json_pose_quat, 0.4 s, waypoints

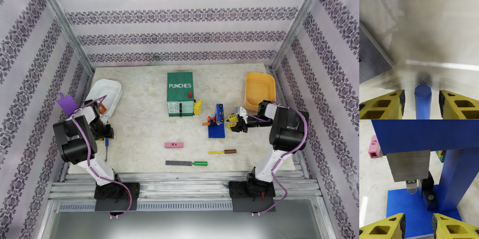R 304 -226 84, 16 90 -40, 98 -18 0, 26. L 261 398 18, -5 -1 -100, 12 -99 0, 34. Camera -162 3 957, 49 1 -87, -1 -100 -2
{"right": {"position": [0.304, -0.226, 0.084], "rotation": [0.349, -0.642, -0.538, -0.420], "gripper": 0.026}, "left": {"position": [0.261, 0.398, 0.018], "rotation": [0.002, 0.998, 0.058, -0.026], "gripper": 0.034}}

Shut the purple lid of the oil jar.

{"right": {"position": [0.304, -0.226, 0.083], "gripper": 0.027}, "left": {"position": [0.252, 0.392, 0.029], "rotation": [0.006, 0.998, 0.052, -0.041]}}
